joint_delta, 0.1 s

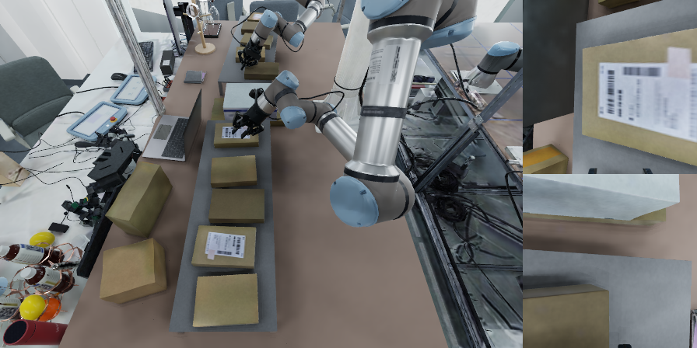R joints 35 -71 106 -74 85 -23, 534 -253 137, 50 -1 -87, 87 -2 50, 0. L joints -32 -97 -120 -106 -75 18, 500 334 194, 62 5 -78, -78 -7 -63, 42. Camera 376 1055 918, 2 -58 -81, -100 -3 0

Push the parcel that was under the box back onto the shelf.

R506496546458504496501 L366501600412350573460
